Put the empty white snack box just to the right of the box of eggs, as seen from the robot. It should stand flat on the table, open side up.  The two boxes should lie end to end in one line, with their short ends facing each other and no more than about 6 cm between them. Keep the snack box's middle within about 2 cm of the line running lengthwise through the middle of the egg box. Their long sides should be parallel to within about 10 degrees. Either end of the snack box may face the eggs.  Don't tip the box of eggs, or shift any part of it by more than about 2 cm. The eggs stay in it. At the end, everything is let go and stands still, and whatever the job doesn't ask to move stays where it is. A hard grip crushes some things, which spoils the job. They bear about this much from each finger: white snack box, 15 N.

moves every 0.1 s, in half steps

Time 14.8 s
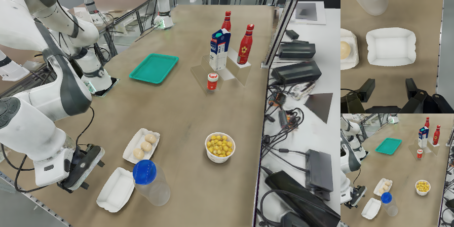C549 R414636296500600500459500409065e375516398

done
